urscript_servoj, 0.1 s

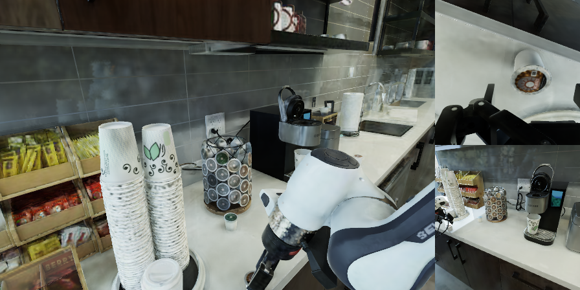R joints 12 -6 16 -153 -2 169 2, 444 237 67, 33 15 -93, -46 89 -2, 88. Camera 160 516 524, 80 -51 -32, -55 -84 -4
servoj([0.2095, -0.1110, 0.2810, -2.6781, -0.0420, 2.9554, 0.0357])
rq_move(0)

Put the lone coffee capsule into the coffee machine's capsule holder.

servoj([0.1856, -0.0282, 0.2866, -2.6569, -0.0944, 3.0033, 0.0867])
